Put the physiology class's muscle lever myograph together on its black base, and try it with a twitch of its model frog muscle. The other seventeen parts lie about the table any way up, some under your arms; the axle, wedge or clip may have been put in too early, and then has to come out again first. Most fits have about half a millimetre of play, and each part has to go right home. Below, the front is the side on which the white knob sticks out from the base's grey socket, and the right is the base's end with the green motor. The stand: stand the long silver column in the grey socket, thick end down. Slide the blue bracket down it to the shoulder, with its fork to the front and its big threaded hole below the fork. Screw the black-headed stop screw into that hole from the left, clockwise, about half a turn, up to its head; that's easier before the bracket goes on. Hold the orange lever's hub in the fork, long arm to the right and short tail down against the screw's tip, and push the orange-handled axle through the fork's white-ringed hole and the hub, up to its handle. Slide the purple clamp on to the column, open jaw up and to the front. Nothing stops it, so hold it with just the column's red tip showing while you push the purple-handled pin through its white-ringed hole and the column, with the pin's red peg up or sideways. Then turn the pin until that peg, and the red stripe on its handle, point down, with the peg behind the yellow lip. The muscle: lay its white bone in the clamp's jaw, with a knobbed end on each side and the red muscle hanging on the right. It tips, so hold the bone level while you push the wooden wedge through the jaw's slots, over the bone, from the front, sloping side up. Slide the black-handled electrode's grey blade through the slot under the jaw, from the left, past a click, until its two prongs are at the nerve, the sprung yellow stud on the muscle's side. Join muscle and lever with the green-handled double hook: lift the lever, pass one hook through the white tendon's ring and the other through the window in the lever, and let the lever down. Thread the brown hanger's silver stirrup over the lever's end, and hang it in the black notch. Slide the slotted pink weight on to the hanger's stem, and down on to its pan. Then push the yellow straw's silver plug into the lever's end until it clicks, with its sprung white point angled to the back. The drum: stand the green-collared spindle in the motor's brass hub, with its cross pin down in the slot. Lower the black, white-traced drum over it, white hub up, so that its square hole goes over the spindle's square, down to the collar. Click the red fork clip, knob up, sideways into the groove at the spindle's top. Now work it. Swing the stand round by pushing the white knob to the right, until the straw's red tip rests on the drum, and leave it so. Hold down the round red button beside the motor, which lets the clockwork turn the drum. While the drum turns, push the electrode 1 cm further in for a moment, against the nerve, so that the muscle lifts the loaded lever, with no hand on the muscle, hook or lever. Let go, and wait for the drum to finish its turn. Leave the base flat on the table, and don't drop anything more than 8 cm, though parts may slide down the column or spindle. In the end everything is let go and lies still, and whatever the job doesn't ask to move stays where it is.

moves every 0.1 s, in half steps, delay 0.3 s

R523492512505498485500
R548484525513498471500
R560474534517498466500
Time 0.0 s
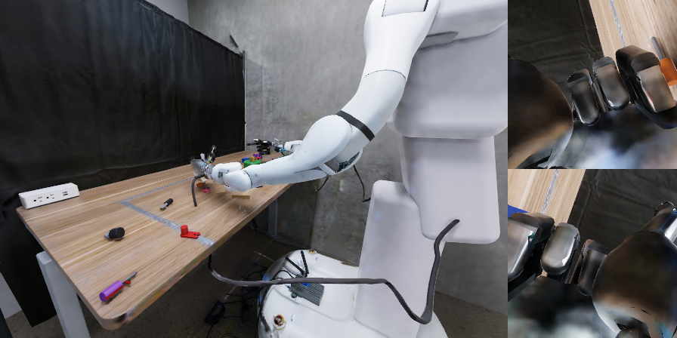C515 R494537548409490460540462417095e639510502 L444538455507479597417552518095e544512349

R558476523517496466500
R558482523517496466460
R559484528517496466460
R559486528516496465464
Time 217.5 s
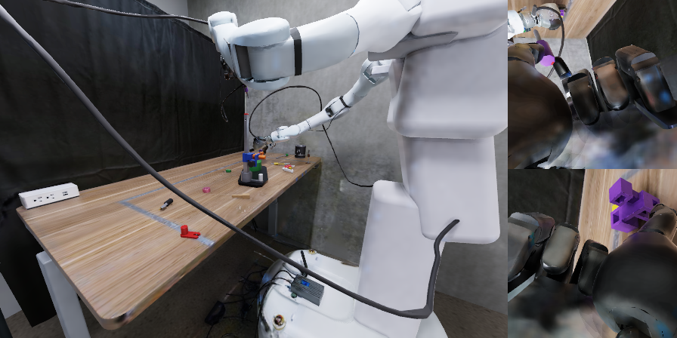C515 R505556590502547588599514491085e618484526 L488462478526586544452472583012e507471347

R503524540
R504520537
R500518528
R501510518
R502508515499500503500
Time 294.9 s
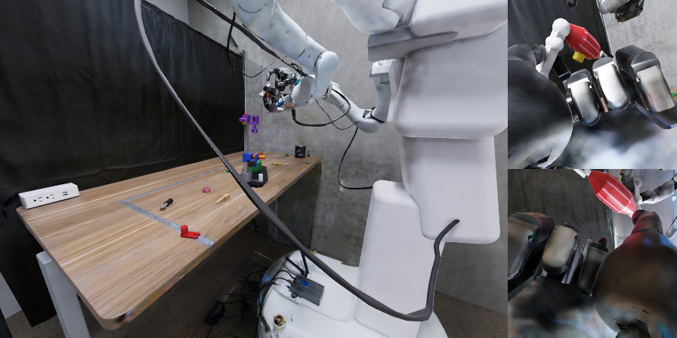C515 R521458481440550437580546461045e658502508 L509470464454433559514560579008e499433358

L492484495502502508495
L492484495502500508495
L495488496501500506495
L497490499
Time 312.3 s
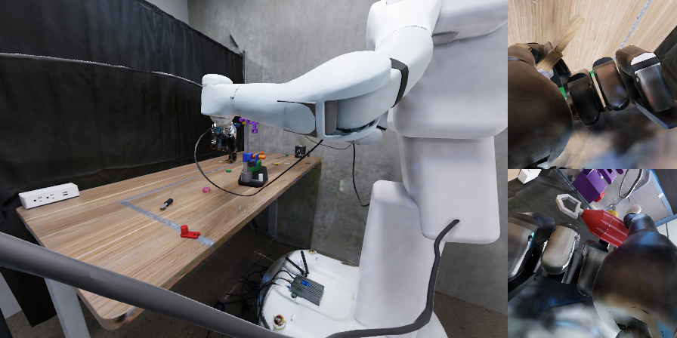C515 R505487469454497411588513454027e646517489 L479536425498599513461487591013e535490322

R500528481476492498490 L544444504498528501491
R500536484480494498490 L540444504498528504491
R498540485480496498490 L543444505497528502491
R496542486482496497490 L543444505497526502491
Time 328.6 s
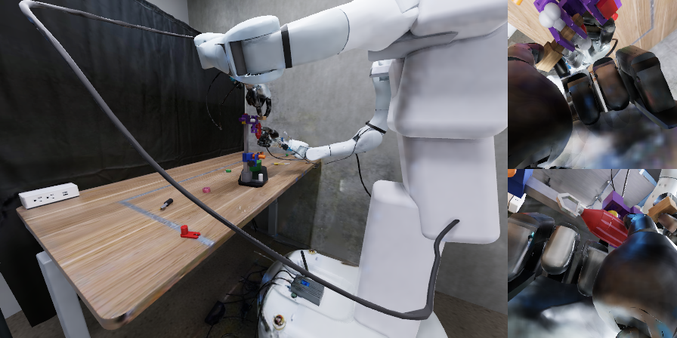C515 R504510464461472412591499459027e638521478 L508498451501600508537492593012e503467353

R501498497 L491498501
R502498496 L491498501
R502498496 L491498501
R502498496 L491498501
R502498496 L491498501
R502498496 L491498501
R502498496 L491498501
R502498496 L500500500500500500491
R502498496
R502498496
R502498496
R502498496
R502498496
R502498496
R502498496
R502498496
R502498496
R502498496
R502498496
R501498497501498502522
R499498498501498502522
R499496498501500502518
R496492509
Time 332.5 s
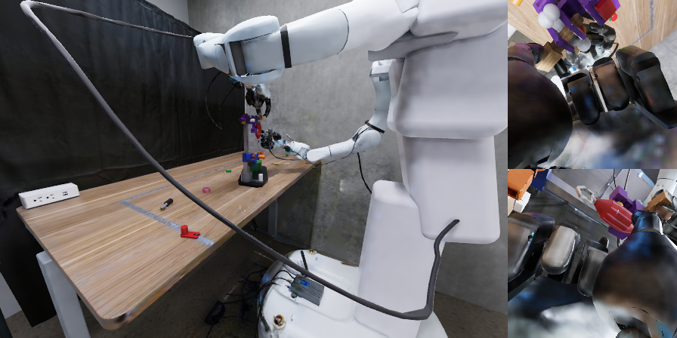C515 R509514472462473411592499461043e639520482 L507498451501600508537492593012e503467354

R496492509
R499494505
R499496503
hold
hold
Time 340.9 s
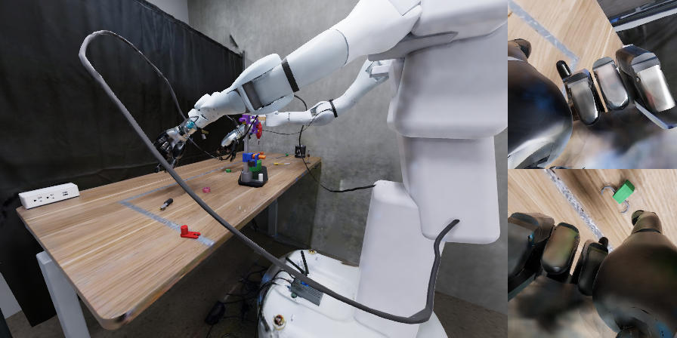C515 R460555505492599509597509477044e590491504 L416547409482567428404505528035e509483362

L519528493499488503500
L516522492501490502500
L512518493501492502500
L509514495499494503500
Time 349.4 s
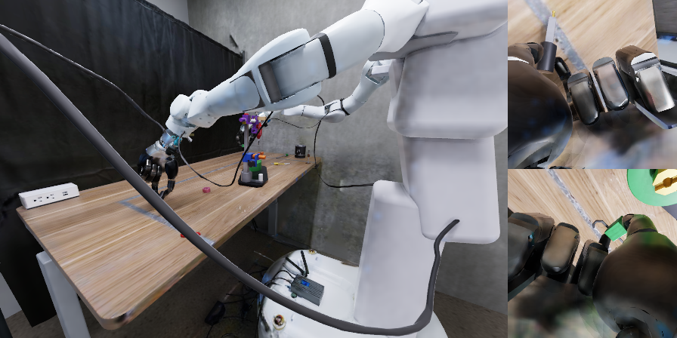C515 R488533519488599492599511488024e617488523 L424560387511592461403518514014e516480335

R563500509500490500490 L504496507521498497490
R575502516500490500490 L504494502523496496490
R550500510500492500490 L500494500515498498490
R549510508503492501490 L500496504515496498490
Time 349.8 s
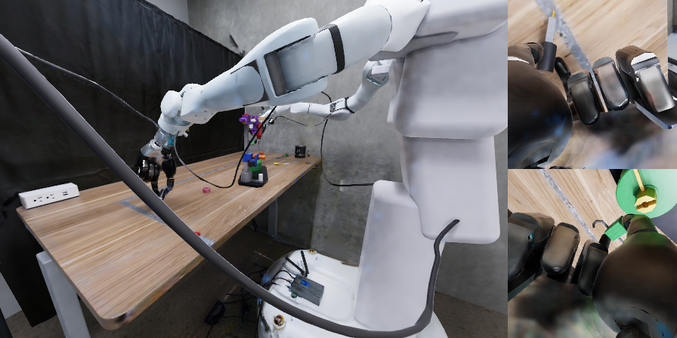C515 R501531522488599490599511495024e627485526 L425558389515596477403519517014e518478331

R560518506504490500490 L504496511520496498490
R574528511506490499490 L504494511523496496490
R550518505504492500490 L502496503515496498490
R548524506504492500490 L501494509513494499490
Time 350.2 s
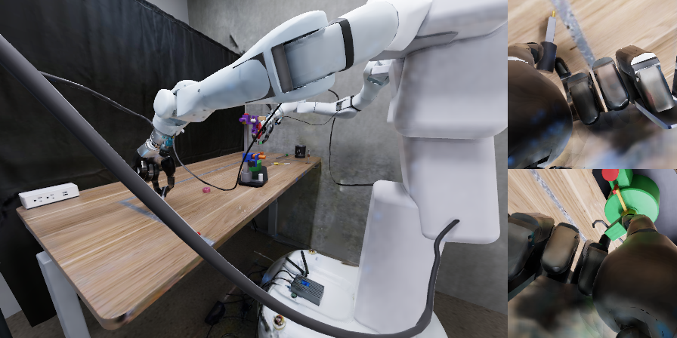C515 R510532523489599491599511501024e635483528 L425557391517598488403519517014e520478328

R555532506507490500490 L506494517520494498490
R567544511508490498490 L507492524524494497490
R547532504505492497490 L504496511515496498490
R543534505506494499490 L504496511513496499490
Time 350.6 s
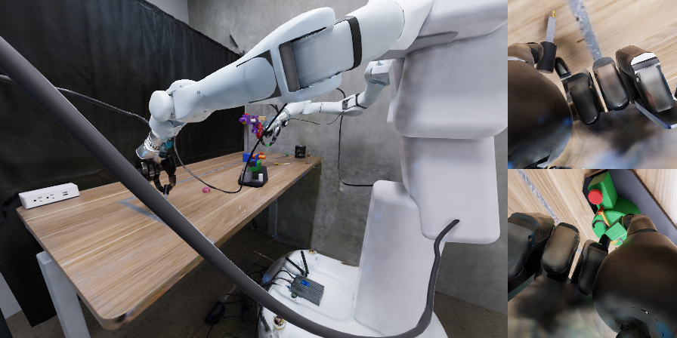C515 R521537525488599494599512507024e644480529 L426556394520598502403519516014e521478326

R548542506508492502490 L506492522520494498490
R562554507509490499490 L511492526523492496490
R546538503506494499490 L509494518515494498490
R542538503508494498490 L507494519513494499490
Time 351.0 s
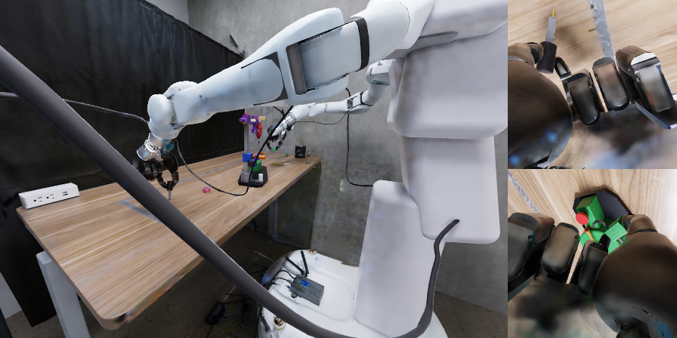C515 R530544527488599498598512513024e651477528 L427554398521596516403519515014e523480325

R545546505509492499490e527508486 L510490529520492498490
R556558508511490498490e530512484 L514490531524490497490
R540540504504494500490 L509496518515494498490
R526546505504498500490 L510496520515494498490e509502492
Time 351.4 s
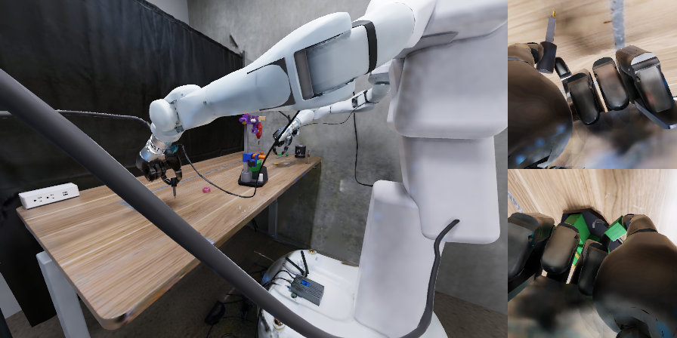C515 R539552528489599504598510519024e657475527 L429552403522593529403519513014e526481324

R520562507504498500490 L512488528520490498490e513504490
R524578502503496498490 L518492529520490495490
R518552499e502530485 L515496521512494497490
R511522498e503520489 L516490527519490496490
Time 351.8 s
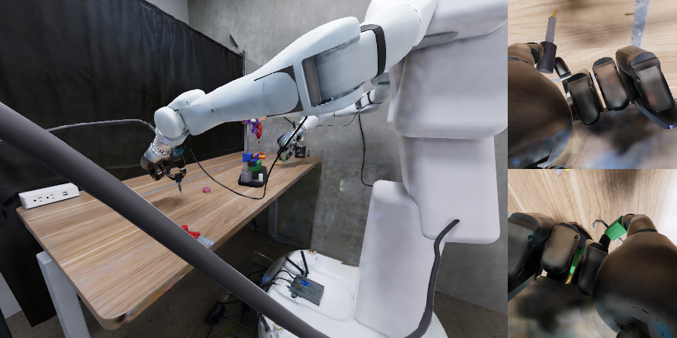C515 R545562529488599507597510522024e660478525 L431550408521588543402519509014e528483322

L522482540529484494490
R502500503 L533480548533482492490
R504504500 L534478545532482490490
R504504500 L536474544533482489490
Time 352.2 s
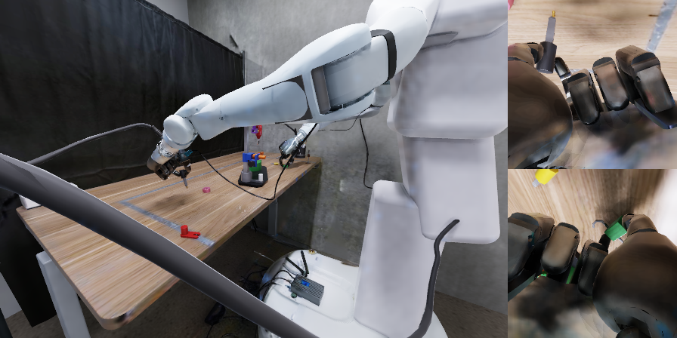C515 R546568529488599508597510523024e660482523 L434548415520579558403522504014e532487321

L537474543533480489490
L540474539532480488490
L543472537532482488490e542528496
L543470533532482488490e545526497
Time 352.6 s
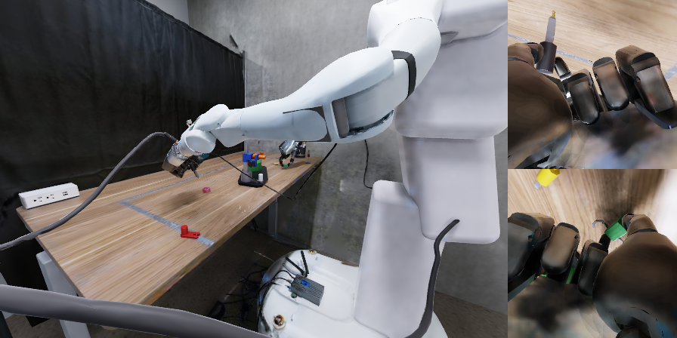C515 R547568529489599508597509524024e660482523 L441543424516561577404529497014e540494321

L546474531529482487490
Re503510493 L551472527530484484490
Re503510493 L551468523530484484490
L550466517530484484490
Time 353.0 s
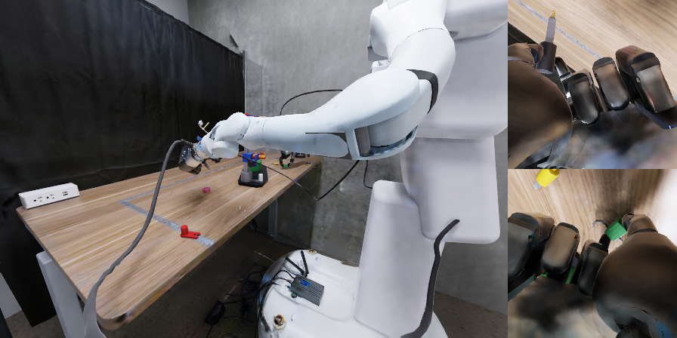C515 R547568529489599508597509524024e660482523 L449537431510541591409540492014e550501321

L553466515532484483490
L557466510531484481490
L560466506531484481490
L561462501531486481490
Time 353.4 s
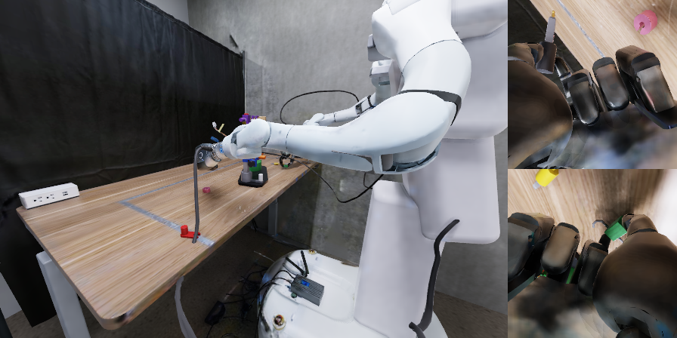C515 R547568529489599508597509524024e660483522 L459530435503518598415552493014e563507323

L561462496533488480490
L562460491531488481490
L564462487531488481490e581494496
L562464486529490482490e574486491
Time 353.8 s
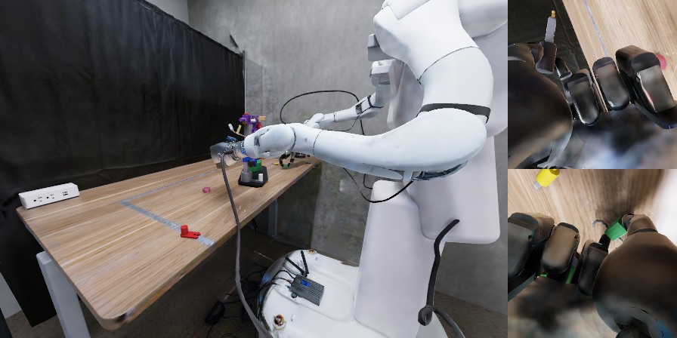C515 R547568529489599508597509524024e660483522 L470523436494496600424565498014e578511324

L554472484523492484490
L546478487518494487490
L530486491512496493490
L523490500509498495490
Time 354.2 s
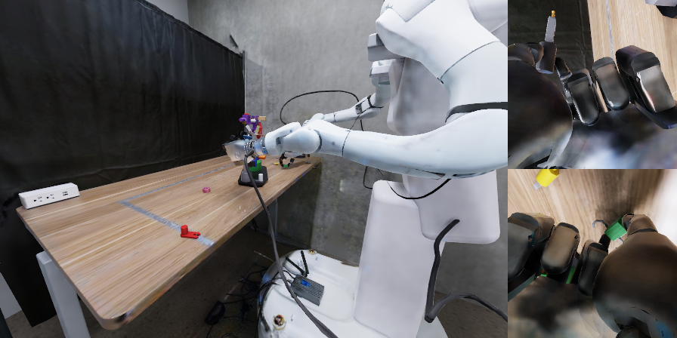C515 R547568529489599508597509524024e660483522 L482516433485477596432573507014e592510324

L525490506509498495490
L526490508509498495490
L522492505507498496490
L519494505505500497490
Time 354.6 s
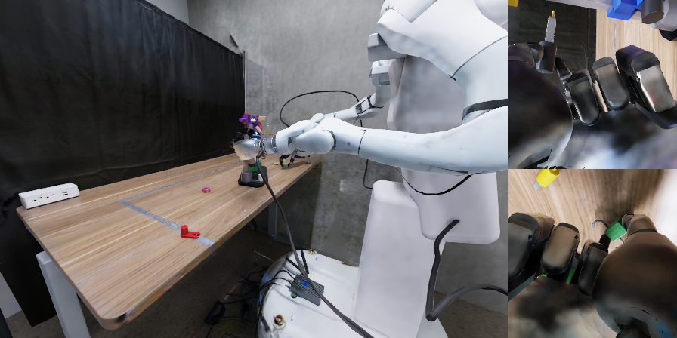C515 R547568529489599508597509524024e660483522 L486514432481471594435576511014e599509324

L517494506504500495490
L517494506504498495490
L517494506505498497490
L514496503
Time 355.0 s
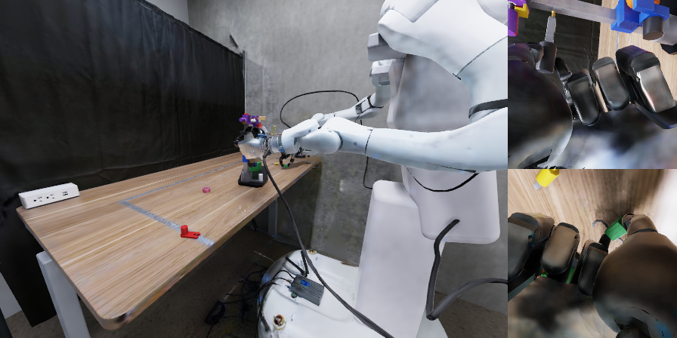C515 R547568529489599508597509524024e660483522 L490512433479467592437577513014e603508325

L508500502
L504498502
L504500502
hold
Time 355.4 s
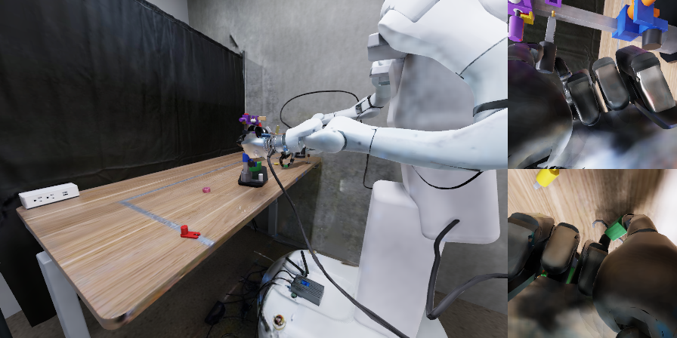C515 R547568529489599508597509524024e660483522 L492511433478465591438577514014e604507326

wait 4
R500504500499500503490 L500500504503502501490
R499508498 L502500508505504501490
R499510498498500504490 L502502511505506501490
R498508497 L502504511507506503490
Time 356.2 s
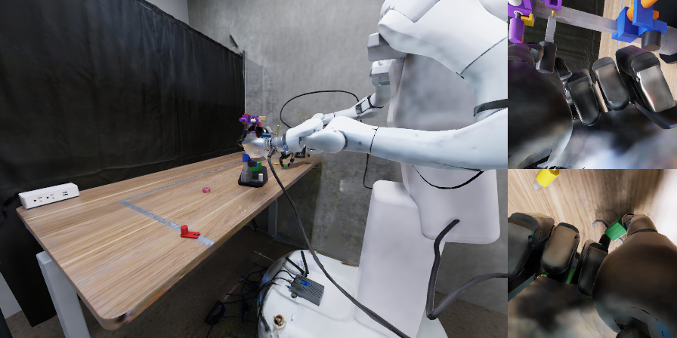C515 R547568529488599508597510524024e660483522 L492511434479465591438577515014e604507326

R499506498 L500502507
L499504503
hold
hold
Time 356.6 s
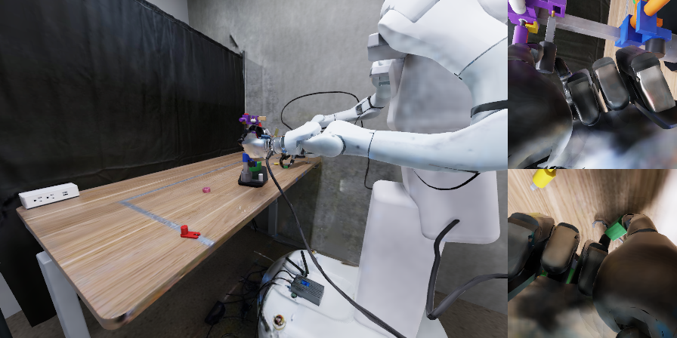C515 R547570529487599507596511524024e660484522 L493511436482461590438575521014e604508326

R500500500498500501522 L498502504500502500490
R500500500498500501522 L497504507501504497490
R500500500500500500517 L499504505
L499502503
R503472498498504501500 L500500504
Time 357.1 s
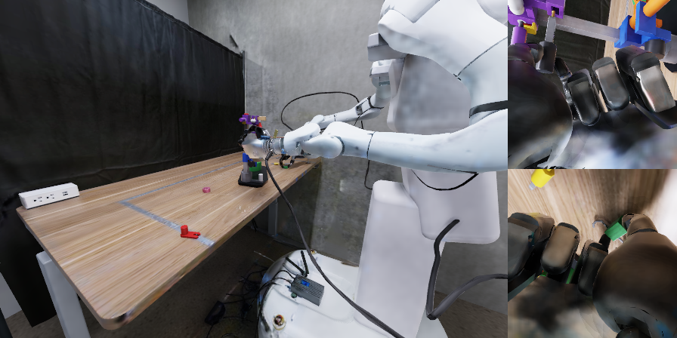C515 R547570529486599506596512523037e660484522 L493512436483461590438576522014e603508326

R505444497497506502500 L501500506
R499432498498508504500 L500502504
R498458501
R496486498493516504500 L499502503
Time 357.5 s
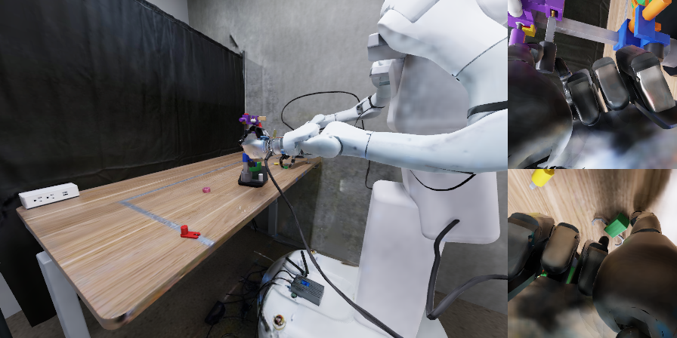C515 R548565528486599505597512521040e662482522 L493512437484461590439576522014e603509326

R495498499486530504500e527526472 L501502506
R494500494483536506500e537532464 L500502504
R494496494484536508500
R500496496485536507495
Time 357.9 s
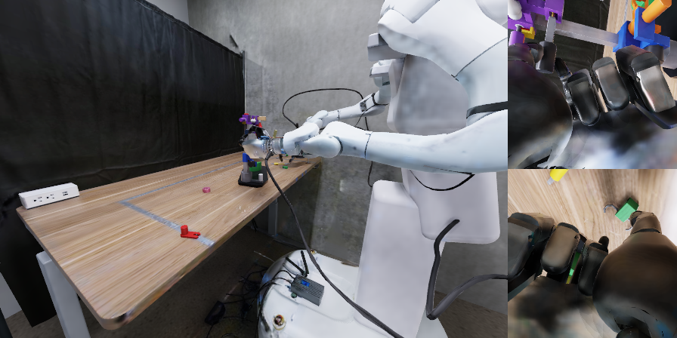C515 R547561528485599502599515509040e667481520 L493512438484461591439576522014e602509327

R501496495484536508495
R503496493484536508500
R504496495483536506500
R506494494483534506500
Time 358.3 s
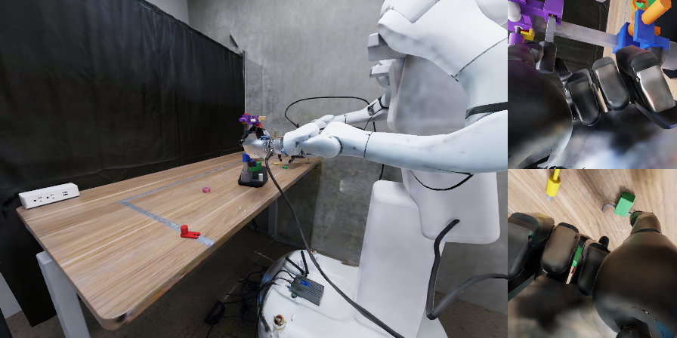C515 R546561527480598496596519482038e674487512 L493512438484461591439576522014e602509327

R504494495485536507500
R507494496485536507500
R509496495484536508500
R509494499484536508500
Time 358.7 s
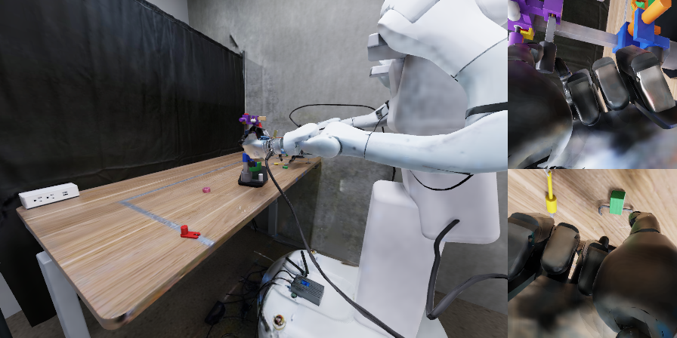C515 R547560526474596490588519456037e680493502 L493512438484461591439576522014e602509327

R509496499484536508500
R507496500485536507500
R509496499484536505500
R508494502483534506500
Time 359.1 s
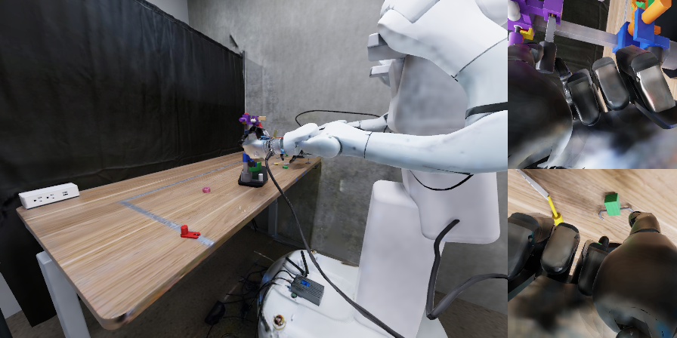C515 R549560526467593487572517433037e683499490 L493512438484461591439576522014e602509327

R508496505484534508500
R508496509485536507500
R507496508485536507500
R500494504489520504500
